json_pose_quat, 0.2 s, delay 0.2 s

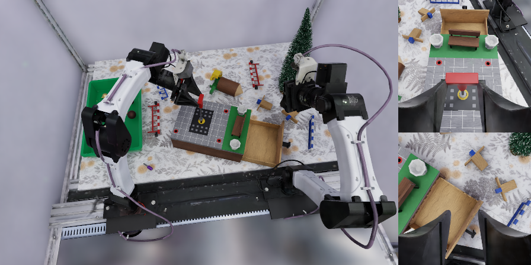R 242 -295 250, 72 16 -68, 22 -98 0, 39. L 292 12 250, -34 -89 -30, -94 35 1, 41. Camera -167 44 881, 46 -3 -89, -11 -99 -2
{"right": {"position": [0.242, -0.295, 0.250], "rotation": [0.043, -0.910, -0.100, -0.400], "gripper": 0.039}, "left": {"position": [0.292, 0.012, 0.250], "rotation": [0.487, 0.464, -0.661, 0.333], "gripper": 0.041}}

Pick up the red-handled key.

{"right": {"gripper": 0.040}, "left": {"position": [0.297, 0.012, 0.241], "rotation": [0.483, 0.456, -0.664, 0.343], "gripper": 0.000}}
